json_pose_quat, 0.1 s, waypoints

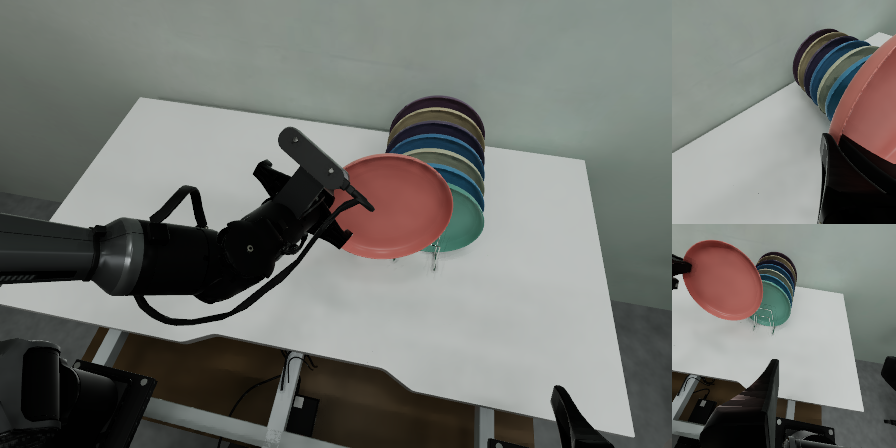R 84 -280 321, 81 6 -59, 14 -99 9, 100. L 316 27 258, 82 -26 -50, -45 -84 -29, 5. Camera 22 -36 661, 50 9 -86, 17 -99 0
{"right": {"position": [0.084, -0.280, 0.321], "rotation": [0.007, 0.887, 0.082, 0.455], "gripper": 0.100}, "left": {"position": [0.316, 0.027, 0.258], "rotation": [0.009, -0.821, 0.280, -0.497], "gripper": 0.005}}

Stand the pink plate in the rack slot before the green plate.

{"left": {"position": [0.323, -0.037, 0.285], "rotation": [0.043, -0.745, 0.363, -0.558], "gripper": 0.000}}
